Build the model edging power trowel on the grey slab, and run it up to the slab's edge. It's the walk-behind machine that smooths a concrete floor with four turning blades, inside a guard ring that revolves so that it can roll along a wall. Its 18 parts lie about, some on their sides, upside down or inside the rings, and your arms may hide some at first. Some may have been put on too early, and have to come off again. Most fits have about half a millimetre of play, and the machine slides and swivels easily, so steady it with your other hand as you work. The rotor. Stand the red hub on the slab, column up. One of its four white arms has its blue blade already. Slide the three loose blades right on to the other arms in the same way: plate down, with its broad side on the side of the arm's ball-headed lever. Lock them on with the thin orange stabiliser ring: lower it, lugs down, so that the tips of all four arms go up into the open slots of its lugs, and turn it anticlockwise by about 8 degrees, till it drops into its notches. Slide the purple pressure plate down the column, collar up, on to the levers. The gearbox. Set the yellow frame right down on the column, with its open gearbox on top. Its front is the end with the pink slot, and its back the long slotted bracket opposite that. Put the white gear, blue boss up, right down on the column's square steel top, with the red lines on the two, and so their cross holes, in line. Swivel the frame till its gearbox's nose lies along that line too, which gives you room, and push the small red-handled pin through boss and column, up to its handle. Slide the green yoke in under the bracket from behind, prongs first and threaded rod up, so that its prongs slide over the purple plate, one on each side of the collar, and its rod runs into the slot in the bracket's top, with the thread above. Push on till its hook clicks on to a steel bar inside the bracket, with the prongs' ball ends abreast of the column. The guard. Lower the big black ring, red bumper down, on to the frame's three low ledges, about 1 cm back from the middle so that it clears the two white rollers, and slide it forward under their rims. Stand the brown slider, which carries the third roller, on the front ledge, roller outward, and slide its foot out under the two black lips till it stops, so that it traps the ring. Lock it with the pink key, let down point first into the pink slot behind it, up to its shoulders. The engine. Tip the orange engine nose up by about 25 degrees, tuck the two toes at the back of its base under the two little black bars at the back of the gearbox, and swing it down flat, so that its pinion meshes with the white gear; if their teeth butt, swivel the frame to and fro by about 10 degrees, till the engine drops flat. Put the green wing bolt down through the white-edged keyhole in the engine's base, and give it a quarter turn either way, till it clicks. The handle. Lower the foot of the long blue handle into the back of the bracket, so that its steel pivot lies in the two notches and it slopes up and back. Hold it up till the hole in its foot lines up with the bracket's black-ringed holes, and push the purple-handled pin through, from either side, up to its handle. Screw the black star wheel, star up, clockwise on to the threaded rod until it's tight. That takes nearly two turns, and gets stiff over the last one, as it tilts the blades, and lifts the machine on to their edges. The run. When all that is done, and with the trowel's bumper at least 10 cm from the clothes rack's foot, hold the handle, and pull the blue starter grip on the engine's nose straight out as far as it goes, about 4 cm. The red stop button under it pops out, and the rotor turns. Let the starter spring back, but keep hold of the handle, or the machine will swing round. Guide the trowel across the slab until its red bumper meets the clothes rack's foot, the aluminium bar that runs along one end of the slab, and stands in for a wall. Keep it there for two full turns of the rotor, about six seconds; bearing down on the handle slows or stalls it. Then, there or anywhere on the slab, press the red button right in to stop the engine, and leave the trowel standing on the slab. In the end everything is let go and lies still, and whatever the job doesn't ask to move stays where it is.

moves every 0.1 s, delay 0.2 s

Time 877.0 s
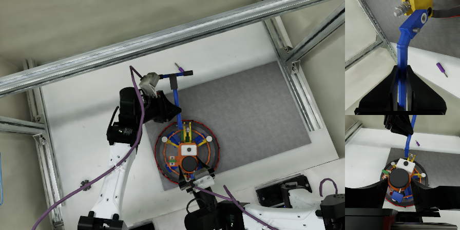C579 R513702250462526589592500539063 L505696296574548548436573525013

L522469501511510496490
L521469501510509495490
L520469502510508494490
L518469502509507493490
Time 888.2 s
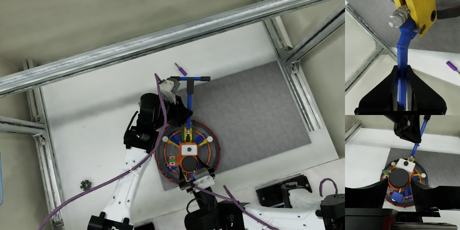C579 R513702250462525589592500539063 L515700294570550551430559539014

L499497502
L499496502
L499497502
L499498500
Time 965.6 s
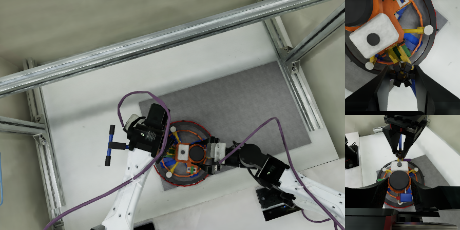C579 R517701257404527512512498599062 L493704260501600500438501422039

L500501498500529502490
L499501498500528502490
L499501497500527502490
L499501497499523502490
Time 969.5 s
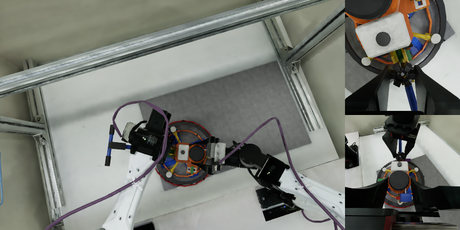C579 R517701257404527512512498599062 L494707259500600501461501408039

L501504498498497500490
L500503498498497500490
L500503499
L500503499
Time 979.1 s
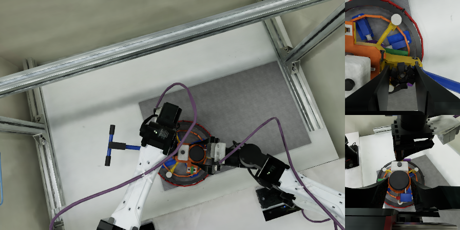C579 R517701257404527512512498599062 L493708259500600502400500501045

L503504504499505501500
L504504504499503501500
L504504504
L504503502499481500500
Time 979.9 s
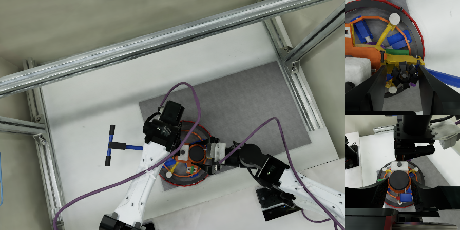C579 R517701257404527512512498599062 L494709259500600500400500498051

L498496501502425498500
L500492502504424498500
L500490504505423498500
L500491505505442498500
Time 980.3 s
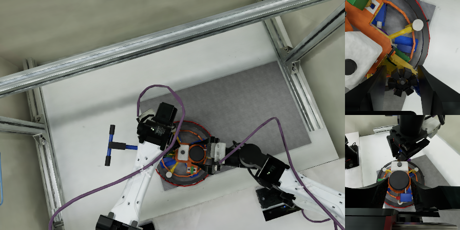C579 R517701257404527512512498599062 L494711258499600496420497440051

L498493506504461498500
L498496506503478499500
L497497504503487499500
L496497502502491499460
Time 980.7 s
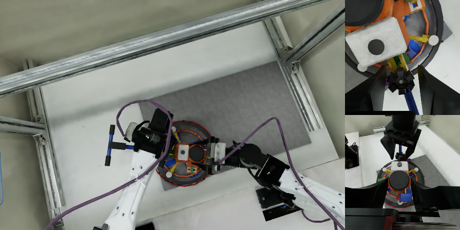C579 R517701257404527512512498599062 L495710258500600498457498410051

L496497501502493499460
L496496501502495499460
L497496501502497499462
L498497500501499500462
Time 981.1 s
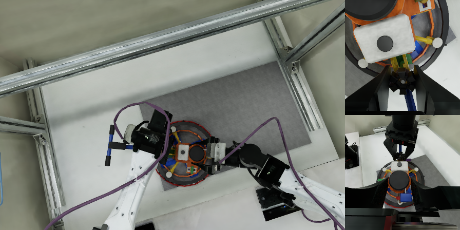C579 R517701257404527512512498599062 L494710259500600499465499406039

L499499500501500500462
L499500500500520501490
L500501500500540501490
L500500500500557502490
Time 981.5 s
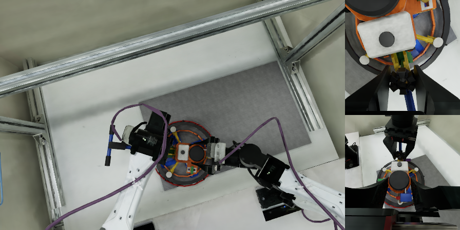C579 R517701257404527512512498599062 L494709259501600500466501406039

L500502501500567502490
L500506500499572503490
L500507500498575504490
L502506501499577504490
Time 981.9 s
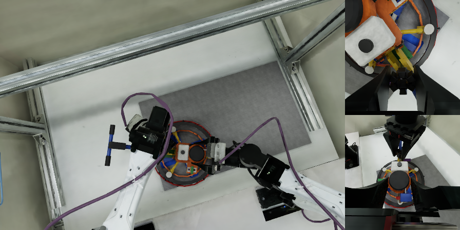C579 R517701257404527512512498599062 L493707259501600502430502429039

L502506502499577504490
L502506503499558503514
L502506504499538502513
L502506504499522501513
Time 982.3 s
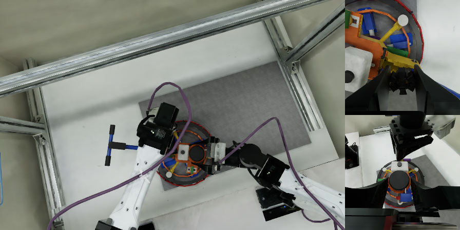C579 R517701257404527512512498599062 L492708258500600501401500486039

L503506504499513501500
L504506504499509501500
L505506503499507501500
L505506503499505501500
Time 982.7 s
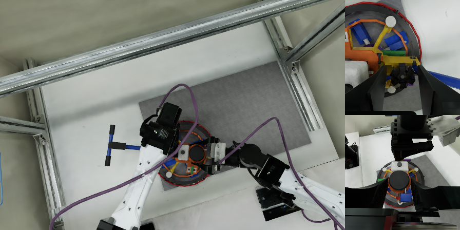C579 R517701257404527512512498599062 L492708258500600501400500507051

L504504501499483500500
L502501501499462499500
L500499501500443499500
L500499500500433498500
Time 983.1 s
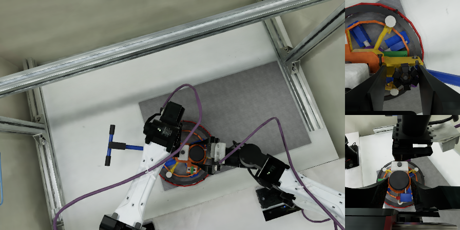C579 R517701257404527512512498599062 L493709259500600500400500508051

L498499500500427498500
L498496499501425498500
L500492501503424498500
L500490502503423498500
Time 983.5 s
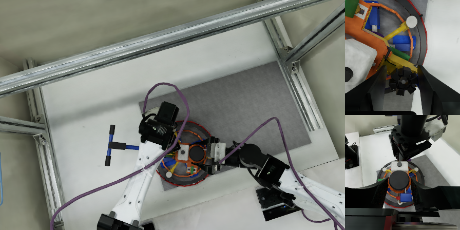C579 R517701257404527512512498599062 L493712258499600497411497455051

L498491502503442498500
L497492503502461498500
L496494502502477499500
L496495500502486499500
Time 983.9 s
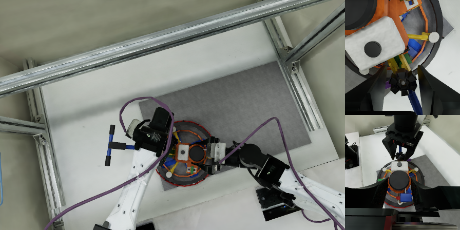C579 R517701257404527512512498599062 L495710259500600498451499413051

L495495499501490499500
L495495498501493499500
L495494498501495499500
L497495497501497499500
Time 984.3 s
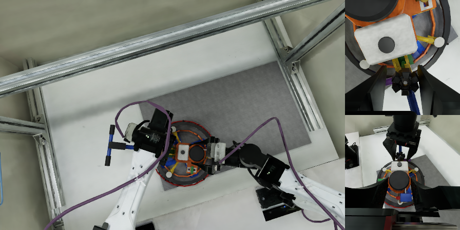C579 R517701257404527512512498599062 L495710260500600499463499407051

L499498498
hold
L501502500
L501503500
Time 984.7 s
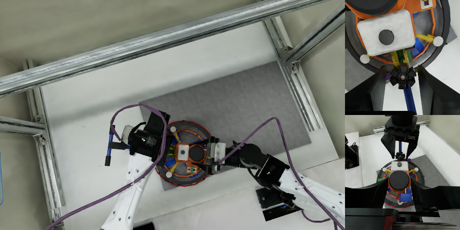C579 R517701257404527512512498599062 L493709259501600501467501406051

L501503500
L500502500
L500502500
L500502500
L500502500
L500502500
L500502500
L500502500
L500502500
L500502500
L500502500
L500502500
hold
L499501500
L498501500
L497500500
L496499500
L496499500
L497499500
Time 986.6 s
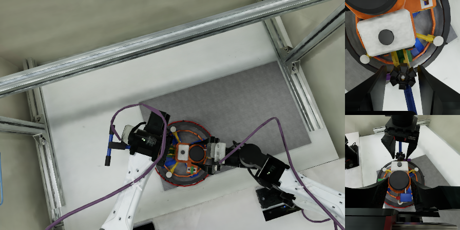C579 R517701257404527512512498599062 L493709260501600501466501406051

L498499499500499501460
L498499499500499501460
L498499499500499500460
L499499500500499500462
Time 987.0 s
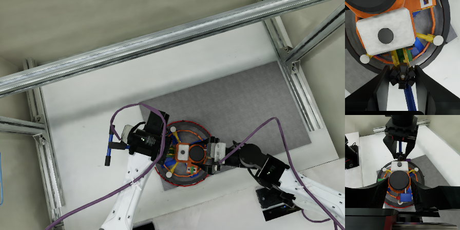C579 R517701257404527512512498599062 L493709259501600501466501406040

L499499500500499500462
L499499500500499500462
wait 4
L500500499
L502501499
L502502499
L503503499500501500490
L503503499500516501490
L503503499500532501490
L503502499500546502490
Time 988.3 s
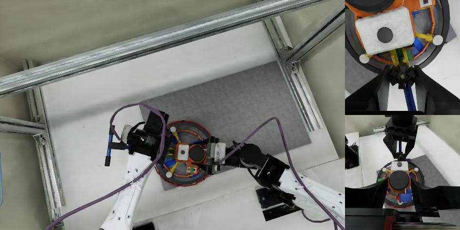C579 R517701257404527512512498599062 L493709259501600501466501406039

L503502500500555502490
L503502499501559503490
L502502500501561503490
L502502500502562503490
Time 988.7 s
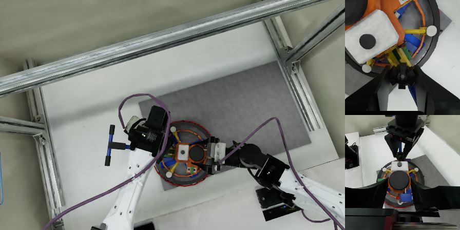C579 R517701257404527512512498599062 L493709259502600500436501423039

L502502501502563503490
L502502500502563503490
L502501501501563503490
L502501501501548503490
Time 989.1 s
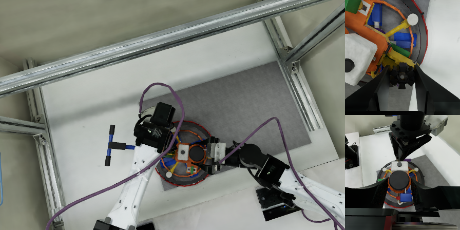C579 R517701257404527512512498599062 L492709259501600501406501465039

L502501501500532502490
L502501501501519502490
L503501501500512501490
L504501501500509501490
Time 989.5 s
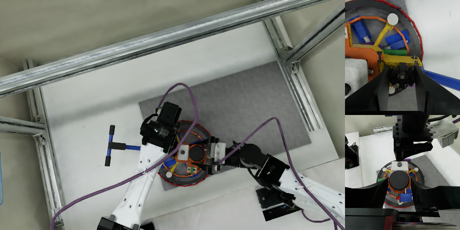C579 R517701257404527512512498599062 L492709259501600501400500504039

L504501501500507501490
L504501501500505501490
L504501501
L504501501
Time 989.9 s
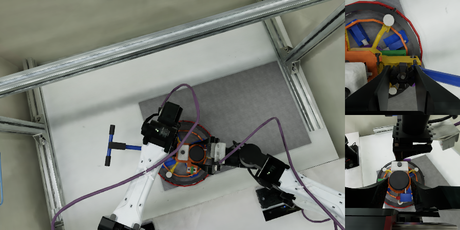C579 R517701257404527512512498599062 L492709259500600501401500511039

L503501501
L503501501
L502501501
L502501501
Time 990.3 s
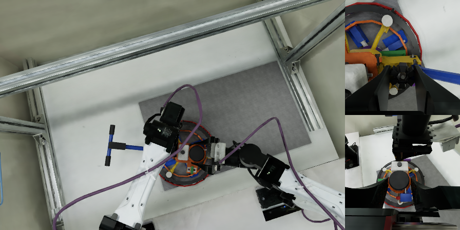C579 R517701257404527512512498599062 L492709259498600501401498514039

L502501501
L502500501
hold
L501500500500499500517
L501500500500500500517
L501500500500500500517
hold
L497497501
L496496501
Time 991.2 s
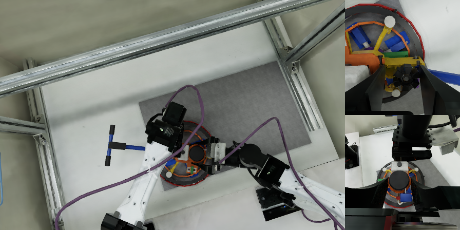C579 R517701257404527512512498599062 L493710259499600499401499514055

L497497501
L497496501
L497495501
L497495501
L498494502502499500500
L498494502502480499500
L498494503502460499500
L498494502501443498500
L497494501501434498500
L498495499501430498500
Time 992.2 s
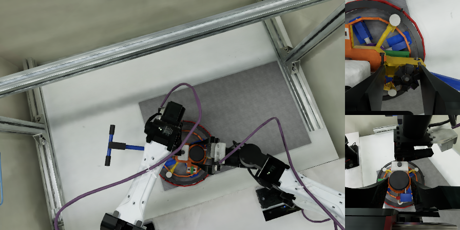C579 R517701257404527512512498599062 L493710259499600499400499496055

L500494499501429498500
L502494500502428498500
L502495502502427498500
L501496502501446498500
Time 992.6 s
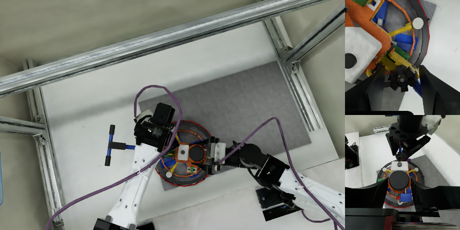C579 R517701257404527512512498599062 L493710259499600498422498438055

L499496503501465499500
L499497502501482499500
L498498500500490499500
L498498498500495499500
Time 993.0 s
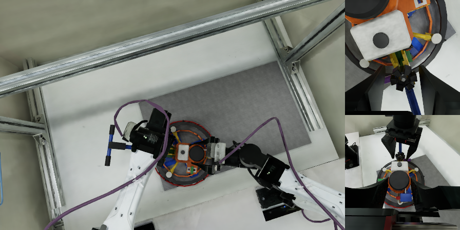C579 R517701257404527512512498599062 L494709260500600500460500408055

L497498497500497500500
L497498497
L499497498
L499498499
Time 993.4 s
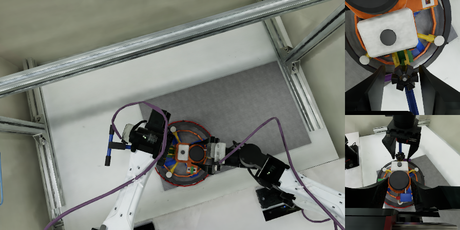C579 R517701257404527512512498599062 L493710260500600500466500406055

hold
hold
hold
hold
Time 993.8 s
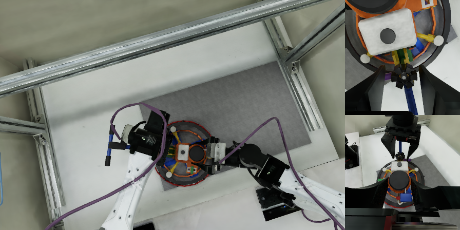C579 R517701257404527512512498599062 L493709260501600501466501406055

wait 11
L499501499
L499502499
L498502499
L498502499
L498501500
hold
L498500501501499499460
L498500501501499499460
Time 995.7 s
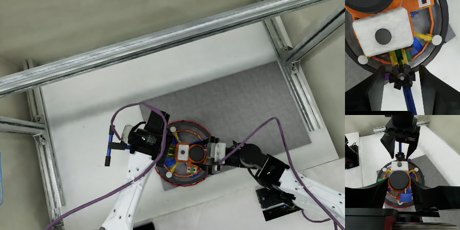C579 R517701257404527512512498599062 L493709259500600500465500406055

L498500501501499499460
L499500500501499500461
L499500500500499500461
L499500500500499500461
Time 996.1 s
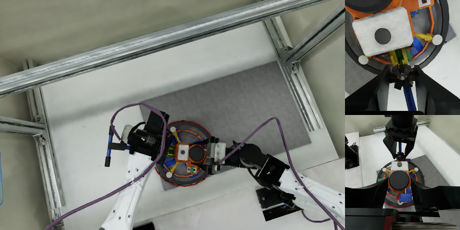C579 R517701257404527512512498599062 L493709259501600500465501406040

L500500500
L501501500
L502502500
L503503499
L503503500500515500490
L503503500500531501490
L503503500500545502490
